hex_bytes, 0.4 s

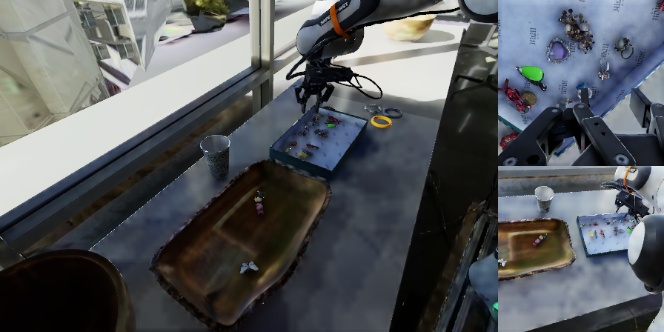R 202 489 863, -4 100 1, -99 -4 -13, 46. Camera 574, -3 66 75, 100 4 0

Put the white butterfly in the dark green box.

A4595E7818067F976F593
